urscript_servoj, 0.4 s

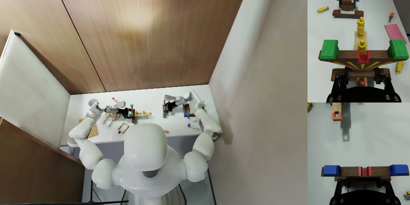R joints 74 36 -89 -48 42 1 68, 549 -151 60, 5 70 -71, 100 -7 1, 48. L joints -87 39 123 -57 -77 -19 -65, 505 137 93, -1 -85 -52, -100 1 0, 48. Camera -136 -29 1298, 52 -2 -85, -7 -100 -3
servoj([1.2881, 0.6210, -1.5480, -0.8373, 0.7257, 0.0160, 1.1888]) # right
rq_move(81) # right
servoj([-1.5167, 0.6854, 2.1400, -0.9951, -1.3476, -0.3248, -1.1354]) # left
rq_move(80) # left

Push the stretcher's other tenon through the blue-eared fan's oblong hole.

servoj([1.2922, 0.5907, -1.5540, -0.7405, 0.7214, -0.0623, 1.2729]) # right
rq_move(240) # right
servoj([-1.4556, 0.5301, 2.1165, -0.8656, -1.3763, -0.3038, -1.1119]) # left
rq_move(240) # left
